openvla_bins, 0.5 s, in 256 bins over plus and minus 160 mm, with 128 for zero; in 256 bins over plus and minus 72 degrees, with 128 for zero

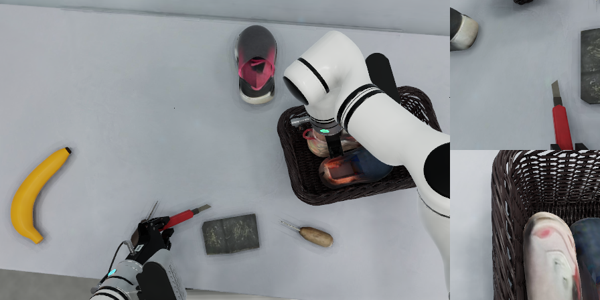R 210 -16 834, 30 25 92, 15 94 -30, 26. L -112 145 806, 25 -37 89, 28 91 31, 19. Camera 879, -3 -26 -97

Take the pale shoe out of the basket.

128 128 128 128 128 128 0 128 128 128 128 128 128 0
